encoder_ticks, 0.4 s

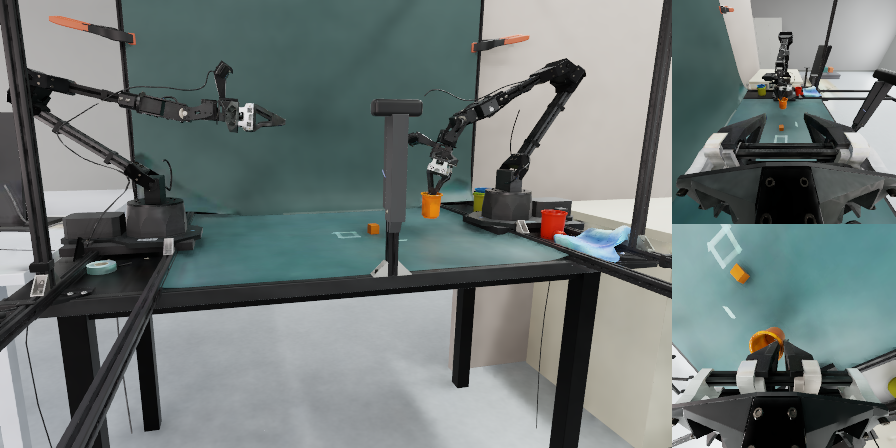R joints -8 -32 60 -1 45 27, 31 -252 100, 4 30 -95, 83 -55 -13, 4. L joints 0 -55 68 0 -8 0, 0 178 293, 0 -100 -7, -100 0 1, 65. Camera -1091 287 271, 95 -22 -21, -23 -97 0
1959,1679,2730,2036,2559,2359,4,2045,1417,2816,2043,1952,2048,65

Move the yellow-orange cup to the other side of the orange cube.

1951,1716,2768,2036,2509,2355,0,2045,1417,2816,2043,1952,2048,65
